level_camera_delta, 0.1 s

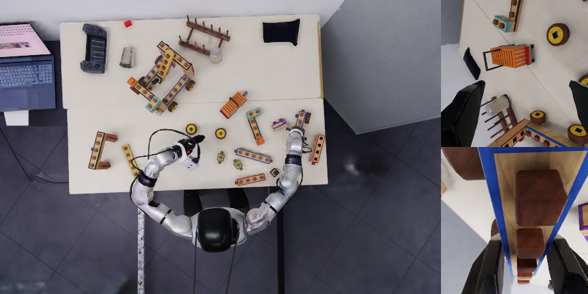R 351 1448 146, 33 87 37, -94 24 25, 31. L -88 1268 78, 63 69 36, -55 72 -42, 71. Camera 1505, 0 100 5, 100 0 0

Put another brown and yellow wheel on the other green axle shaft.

R511501495499503498469 L500500500500500500501
